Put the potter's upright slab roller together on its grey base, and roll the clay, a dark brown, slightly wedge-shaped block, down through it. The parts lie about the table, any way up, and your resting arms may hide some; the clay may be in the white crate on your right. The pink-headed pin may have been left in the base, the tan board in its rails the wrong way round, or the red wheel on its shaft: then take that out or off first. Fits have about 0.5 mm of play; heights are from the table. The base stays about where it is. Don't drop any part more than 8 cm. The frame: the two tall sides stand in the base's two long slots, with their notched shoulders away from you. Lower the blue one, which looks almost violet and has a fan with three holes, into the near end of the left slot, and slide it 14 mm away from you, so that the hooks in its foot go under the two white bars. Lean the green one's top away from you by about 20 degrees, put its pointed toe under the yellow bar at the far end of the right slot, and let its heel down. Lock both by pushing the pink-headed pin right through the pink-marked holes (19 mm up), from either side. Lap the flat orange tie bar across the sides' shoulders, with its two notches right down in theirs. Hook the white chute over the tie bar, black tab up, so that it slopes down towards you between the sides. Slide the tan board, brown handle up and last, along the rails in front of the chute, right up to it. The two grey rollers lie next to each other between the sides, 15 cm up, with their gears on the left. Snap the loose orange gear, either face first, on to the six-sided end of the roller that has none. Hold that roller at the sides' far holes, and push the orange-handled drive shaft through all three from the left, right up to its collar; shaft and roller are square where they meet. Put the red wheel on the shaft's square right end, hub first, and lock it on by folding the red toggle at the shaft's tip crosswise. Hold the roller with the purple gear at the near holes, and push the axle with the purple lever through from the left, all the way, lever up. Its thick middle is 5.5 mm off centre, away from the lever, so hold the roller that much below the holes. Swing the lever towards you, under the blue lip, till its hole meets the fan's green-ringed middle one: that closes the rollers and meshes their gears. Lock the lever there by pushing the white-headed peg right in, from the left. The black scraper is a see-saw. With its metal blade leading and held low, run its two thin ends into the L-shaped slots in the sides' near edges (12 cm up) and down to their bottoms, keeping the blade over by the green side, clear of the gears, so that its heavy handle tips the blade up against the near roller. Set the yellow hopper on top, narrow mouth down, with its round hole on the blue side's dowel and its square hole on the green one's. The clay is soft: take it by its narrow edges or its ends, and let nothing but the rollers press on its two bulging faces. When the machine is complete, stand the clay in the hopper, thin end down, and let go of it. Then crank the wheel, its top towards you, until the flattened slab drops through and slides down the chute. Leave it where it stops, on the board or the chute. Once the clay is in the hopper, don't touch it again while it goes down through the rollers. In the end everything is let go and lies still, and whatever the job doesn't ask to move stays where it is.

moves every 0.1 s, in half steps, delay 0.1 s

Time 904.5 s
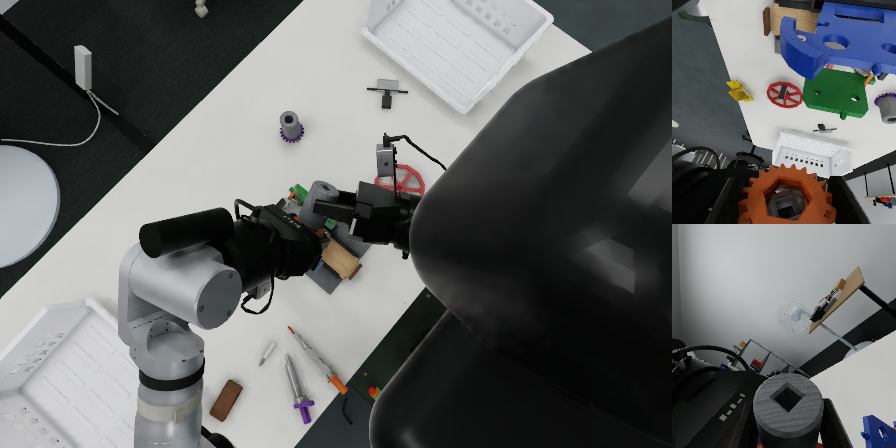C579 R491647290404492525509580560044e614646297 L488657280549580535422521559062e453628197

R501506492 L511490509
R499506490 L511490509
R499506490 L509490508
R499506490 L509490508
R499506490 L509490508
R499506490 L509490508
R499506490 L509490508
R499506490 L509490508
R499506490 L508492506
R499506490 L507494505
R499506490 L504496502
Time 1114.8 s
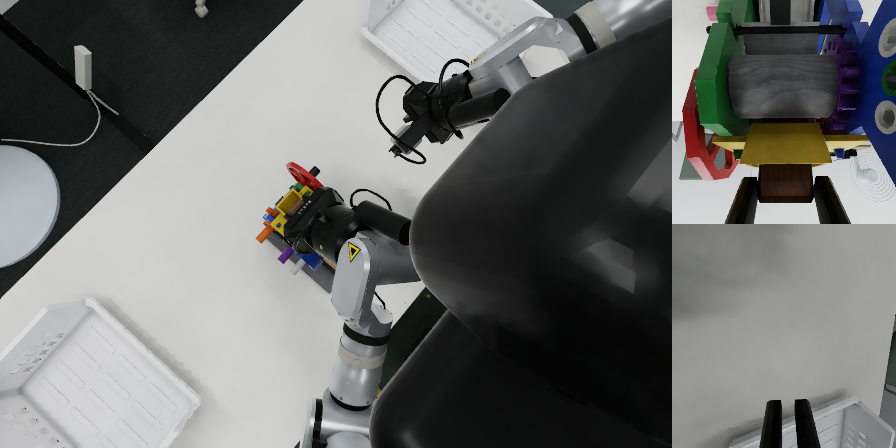C579 R537692344460590520432457559011e610593344 L479680295445570546435499424046e502655205

hold
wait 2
L510486491
L521472481
L527466479
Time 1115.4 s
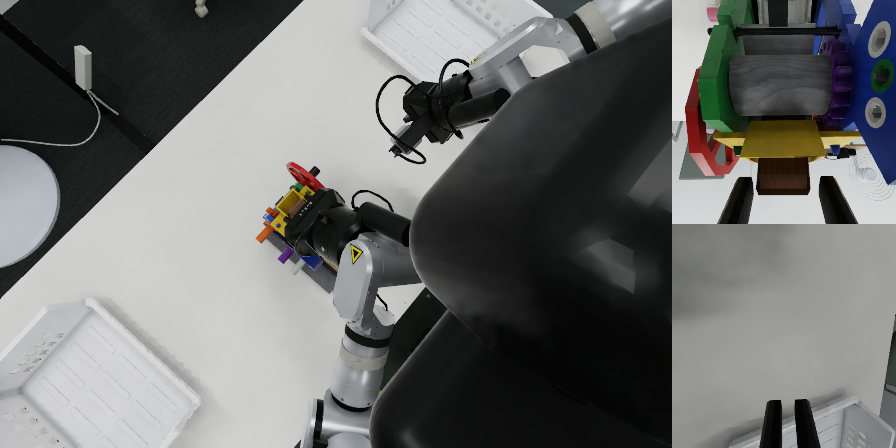C579 R537692344460590520432457559011e610593344 L481678293445570546435499424049e503655204

L530466479
L519480488
L507494499e514500498
Le511500498
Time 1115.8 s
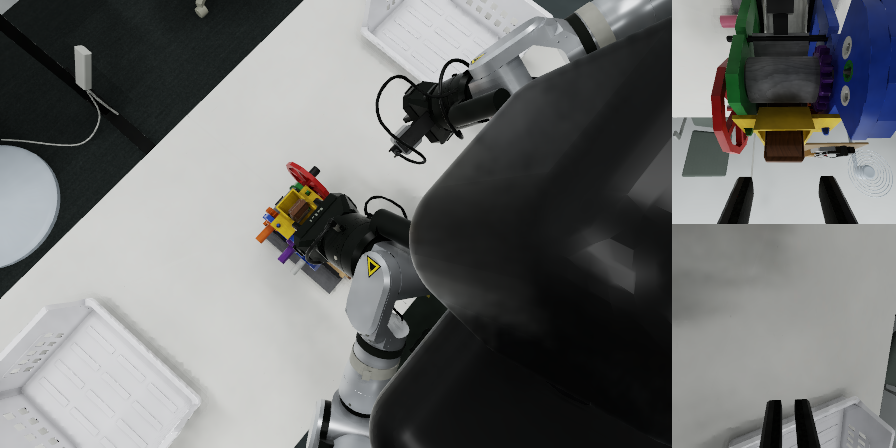C579 R537692344460590520432457559011e610593344 L485673290445570547435499424049e505655203

hold
hold
hold
L477506477494502500500e486500481
L431514428483512499500e450496435
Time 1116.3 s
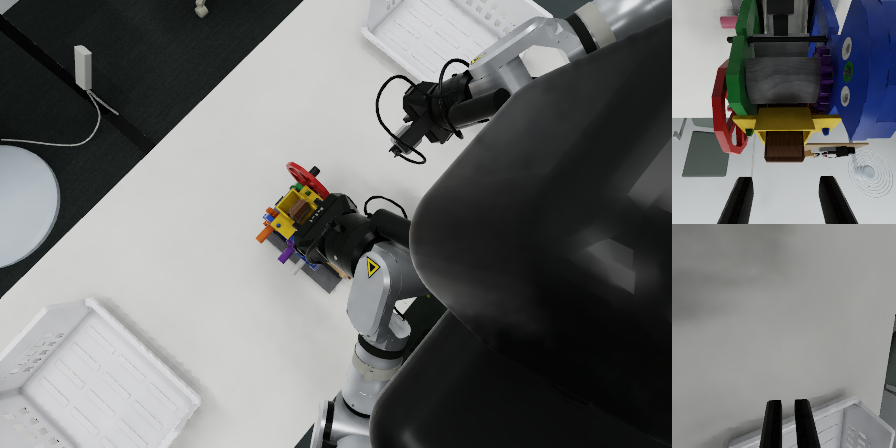C579 R537692344460590520432457559011e610593344 L484673290446570546434499425049e505655201

L399506389476518503500e424486399
L414492403481514506500e434482414
L460490455493506504500e470488457
L491498490
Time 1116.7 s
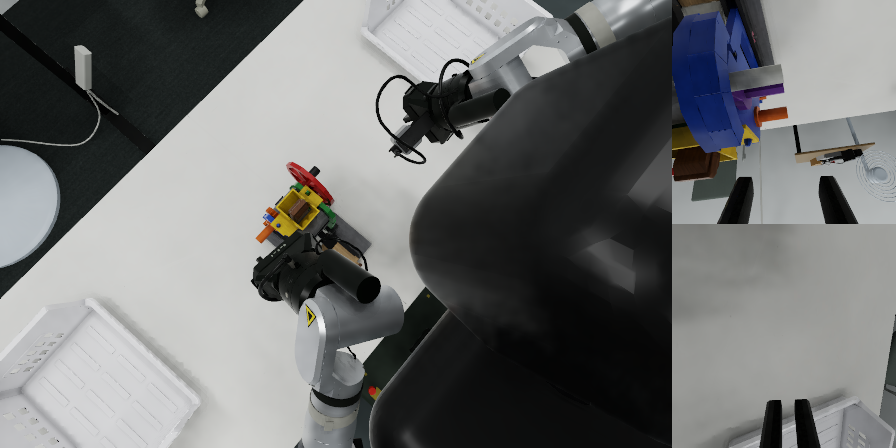C579 R537692344460590520432457559011e610593344 L469673273450575543427489433049e494654188

hold
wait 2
L498506494497504500500e496498490
L487520482489516502500e486492472
L475538466480528504500e474482453
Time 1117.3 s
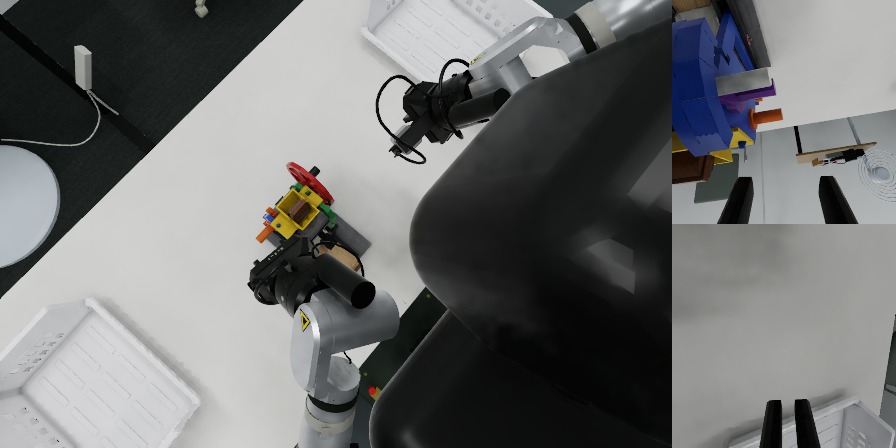C579 R537692344460590520432457559011e610593344 L469674272451576543424487436049e493652185

L465548448474534504500e466474434
L460550434471540504500e462464427
L457542428471542504500e459456424
L459532430474540504500e460450431
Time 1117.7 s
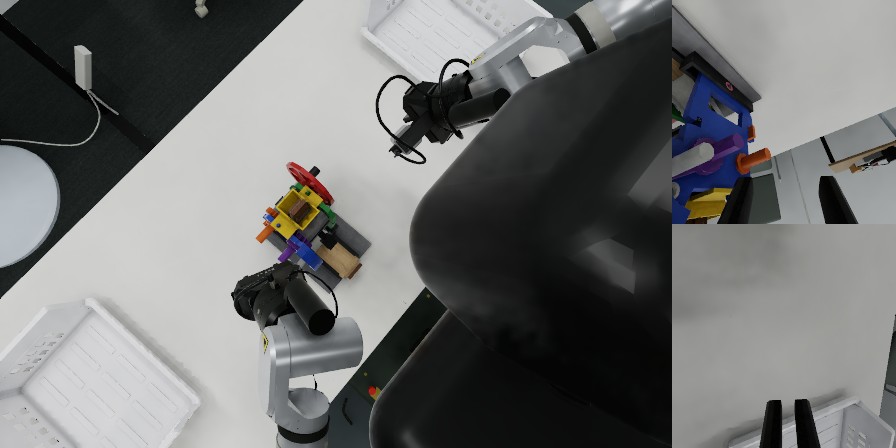C579 R537692344460590520432457559011e610593344 L463684262461582541410476463049e486647173

L465520440481536503500e465452440
L473510452486528502500e474458453
L482504468491516502500e485474474
L491502487496506501500e494488490
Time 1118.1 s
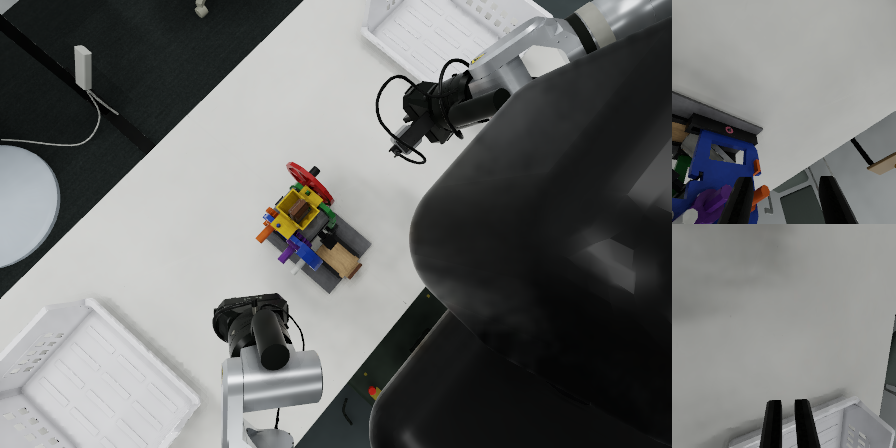C579 R537692344460590520432457559011e610593344 L457687252470587539405472489049e480639162

L499502496
hold
hold
hold
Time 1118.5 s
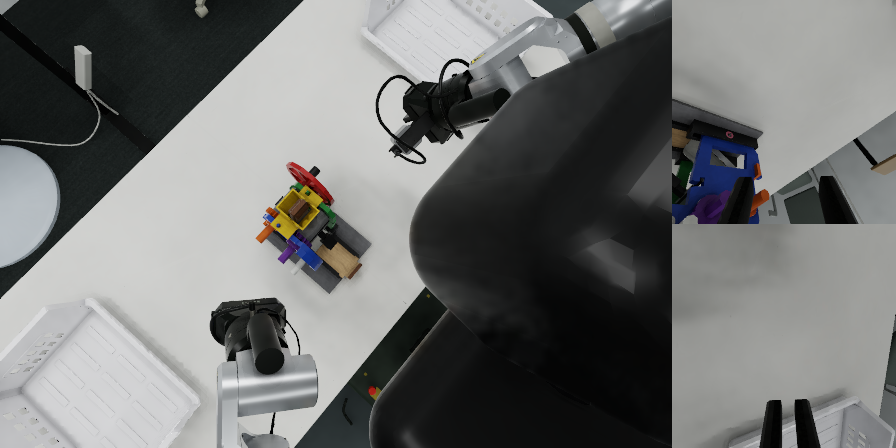C579 R537692344460590520432457559011e610594344 L457687251470587539405472491049e480637161

R498502504500504500500e499504501
R495508518496516501500e494512502
R487516533491532502500e489522502
R479520546487548503500e481534503
R474524552481564506500e476542503
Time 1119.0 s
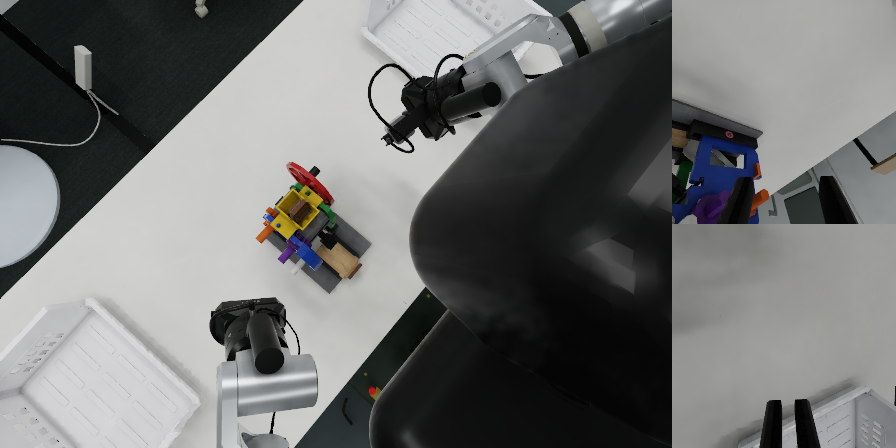C579 R537695349464591522444460572011e609597345 L457687251470587539405471491049e479637161

R468530555477576507500e469550501
R466534549473586508500e462556499
R458534537464594511500e456558496
R455536521457602512500e451560493
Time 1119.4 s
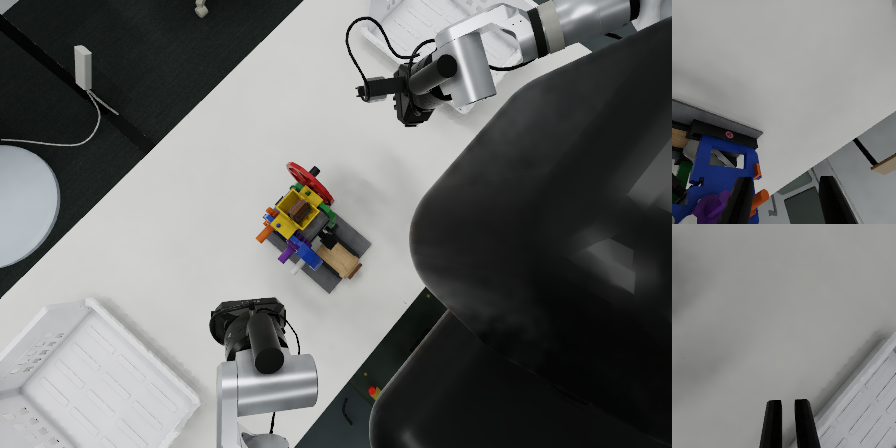C579 R532702360474594523498475597011e602606344 L457687251470587539405471492049e479637161

R449534503451608511500e445562490
R442532480444608509500e441560485
R433528458437608508500e436558482
R427520439430606503500e435554478
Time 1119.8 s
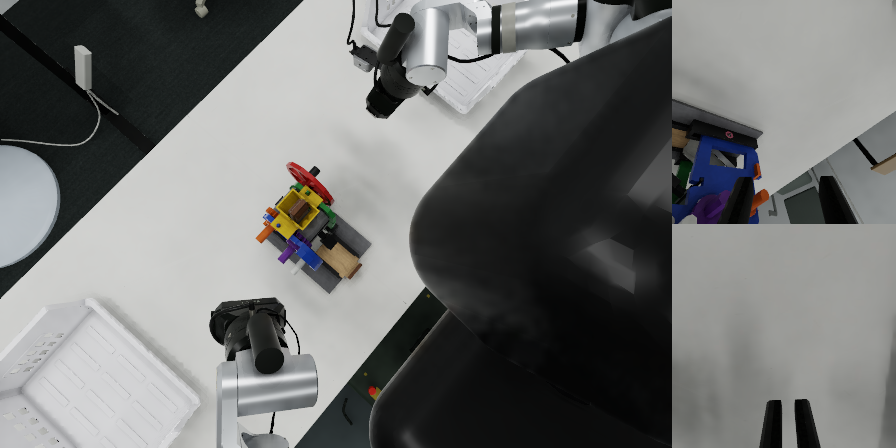C579 R523709359480598504571512569011e592618342 L457687251470587539405471492049e479637161

R419510424426600501500e435550475
R414500416425592500500e437544471
R414490413424582495500e439538471
R417480416425572494500e442532471
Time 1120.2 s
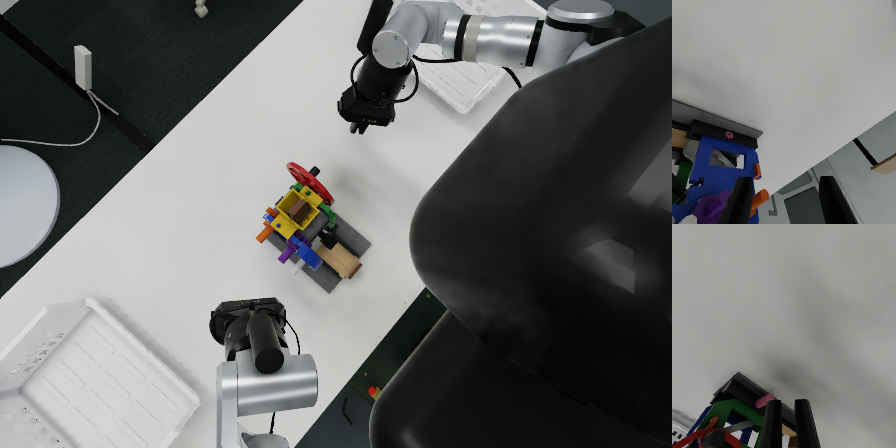C579 R509710344471591469596527491011e580627337 L457687251470587539405471492049e479637161

R421472423431562495500e451526472
R432470432437550495500e458522473
R444472446448538496500e464516478
R458476462462526496500e474510483
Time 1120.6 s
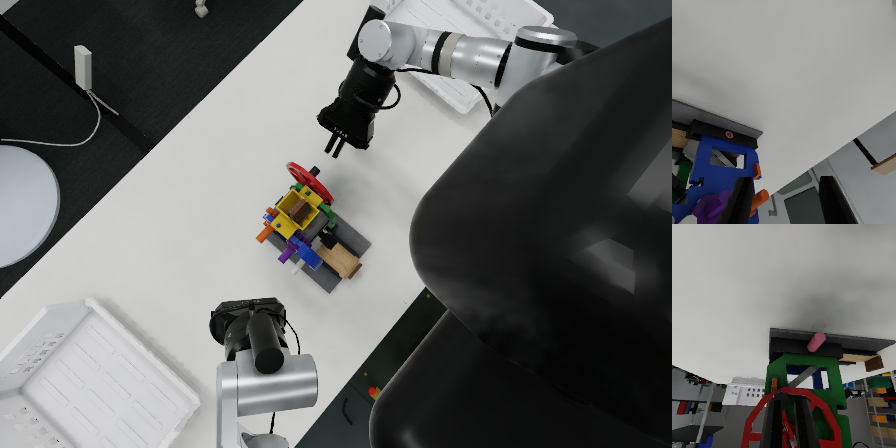C579 R495705330456571444582505443011e571632332 L457687251470587539405471492049e479637161

R474484477477514499500e484506491
R488492489492506499500e493502495
R496496496
hold
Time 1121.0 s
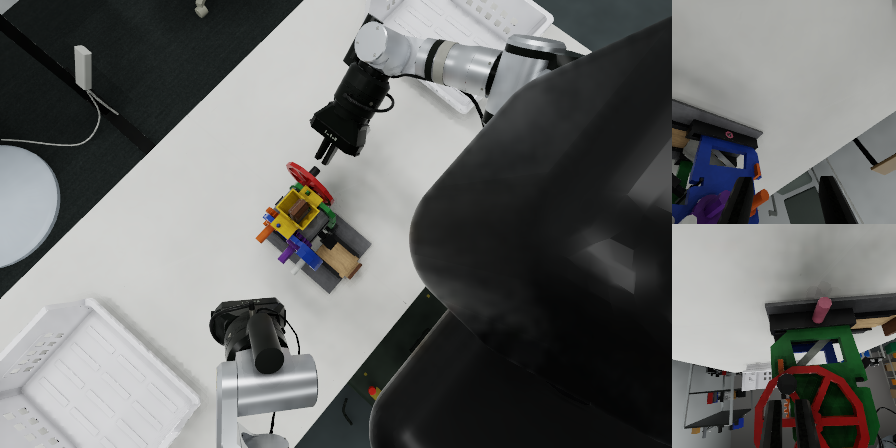C579 R490703326452563439576496435011e568634330 L457687251470587539405471492049e479637161

hold
hold
hold
R495506494500500500525
R492510491500500500525
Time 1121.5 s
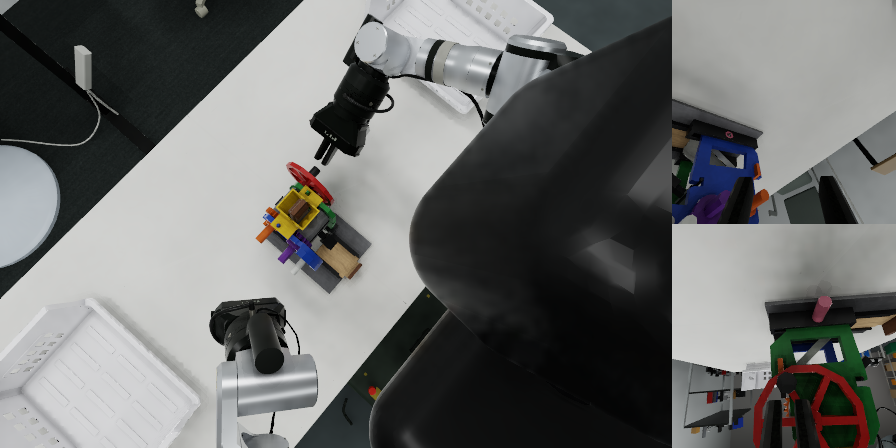C579 R490703326451563440576496435016e568634330 L457687251470587539405471492049e479637161

R489510488500500500514
R488508489
R491508490
R492508491
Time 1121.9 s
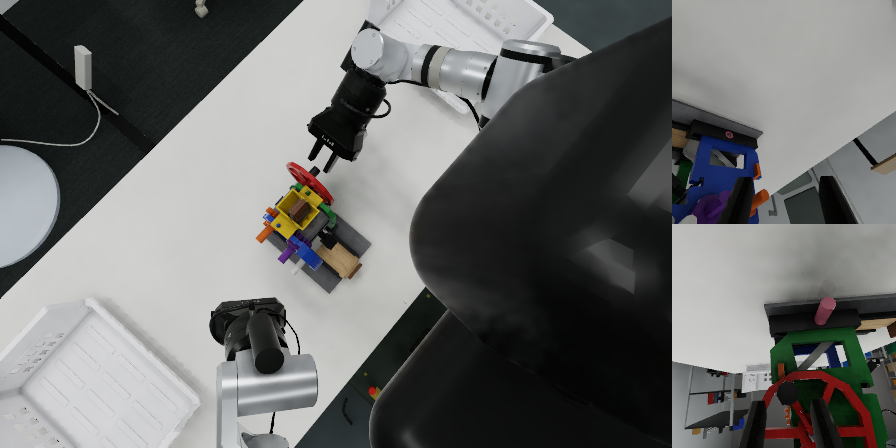C579 R489705324451563440575496434035e566635329 L457687251470587539405471492049e479637161

R492506491
R493506493
R493506493
R493506493
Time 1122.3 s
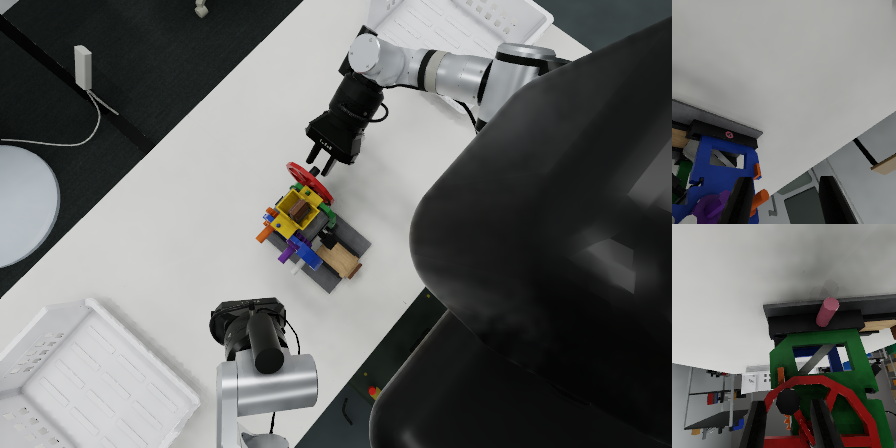C579 R488706323451563440575496434035e565635328 L457687251470587539405471492049e479637161

R493504493
R495504494
R495504494
R495504494
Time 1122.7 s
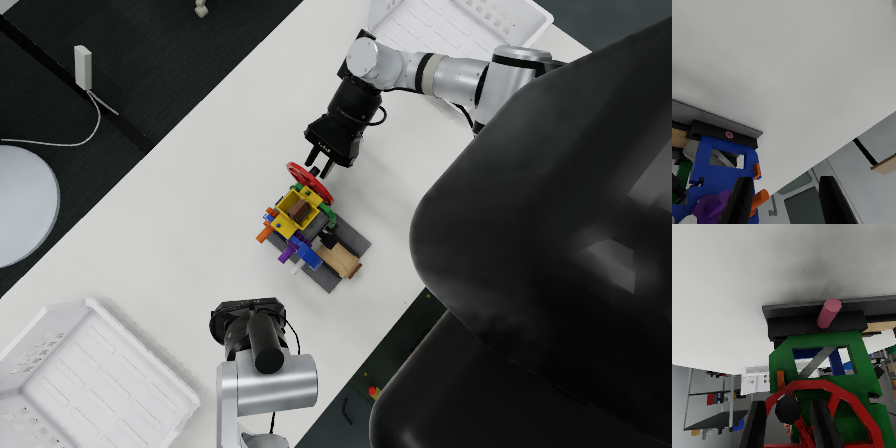C579 R487707321451563440575496434035e564635327 L457687251470587539405471492049e479637161

R495504494
R495506494
R493506493
R493504493
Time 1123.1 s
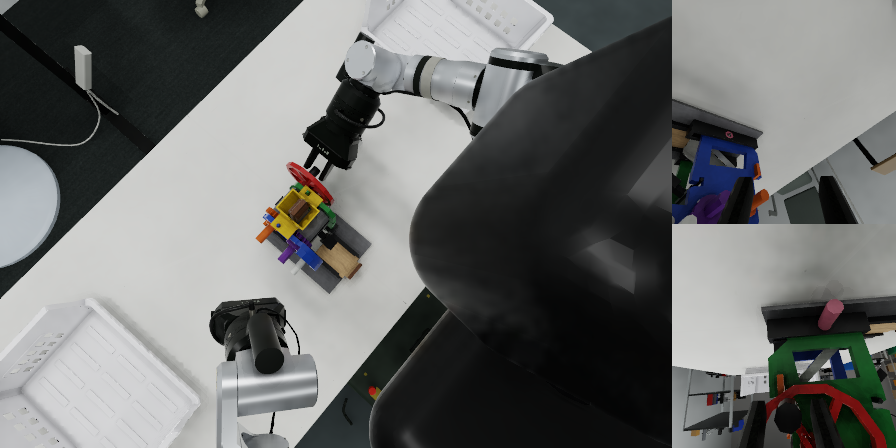C579 R486708321451563440575496434035e562636326 L457687251470587539405471492049e479637161

R495502494
R496502498500498500464
R496502498500498500464e487496498
R497498497500500500479
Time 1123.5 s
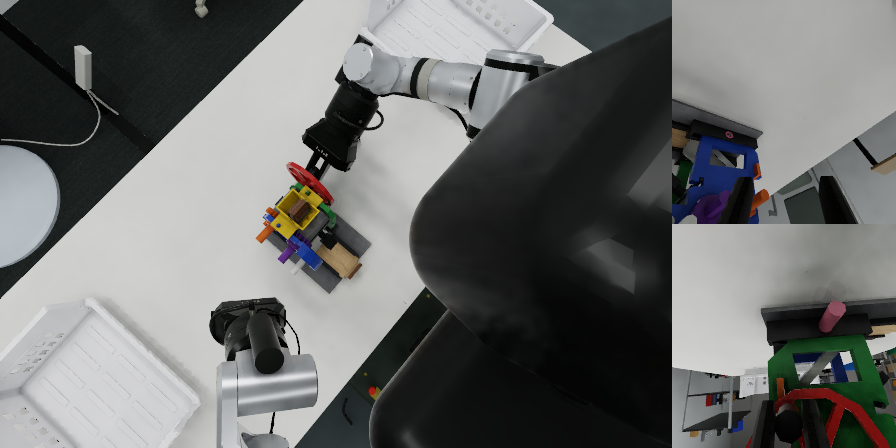C579 R486709320452563440576496435020e561636326 L457687251470587539405471492049e479637161

R497498497500500500482
R500500497499498501482
R500500497499498501482
R496496498
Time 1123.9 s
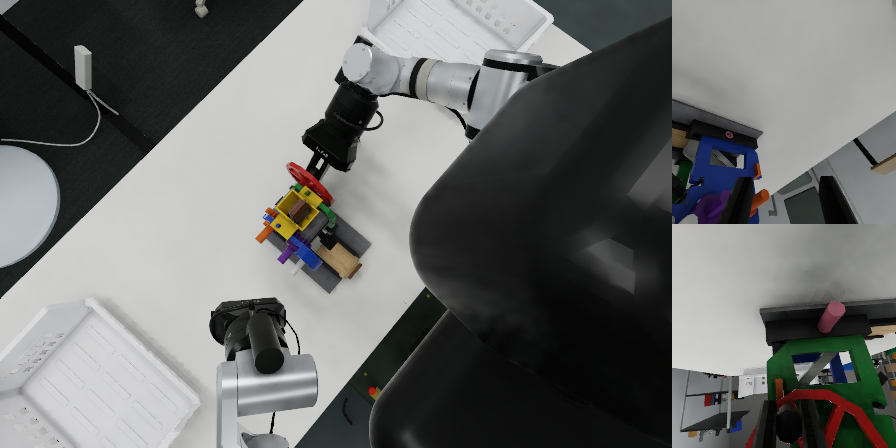C579 R486709320452563439576495435019e560635326 L457687251470587539405471492049e479637161

R497498500
hold
hold
hold
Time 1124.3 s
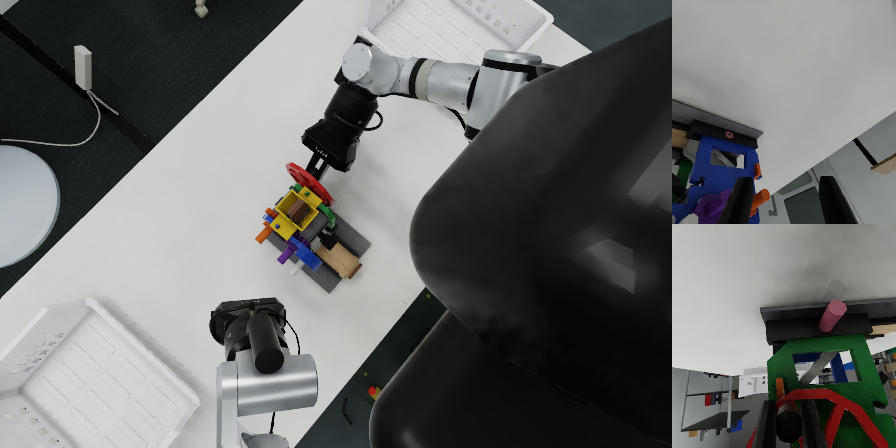C579 R485709320452563439576496435019e560635326 L457687251470587539405471492049e479637161

hold
hold
R491488508
R482480516
R476470518
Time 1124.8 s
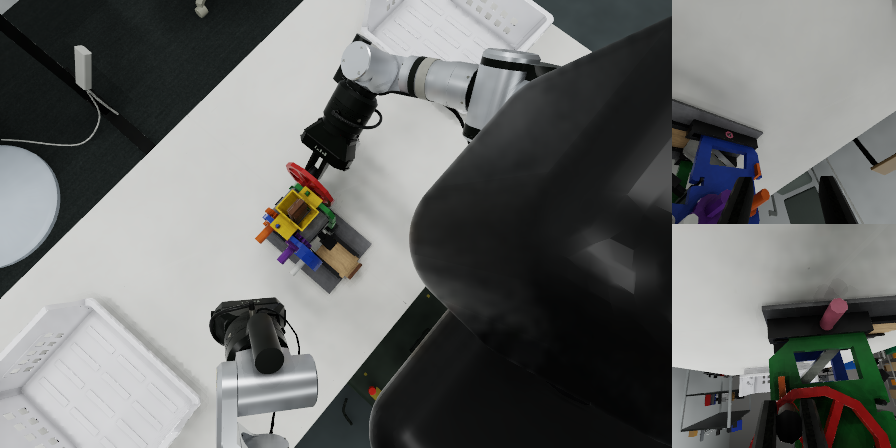C579 R484707321452563439576495435019e559634326 L457687251470587539405471492049e479637161

R478466514
R485464510
R488462508
R497462503
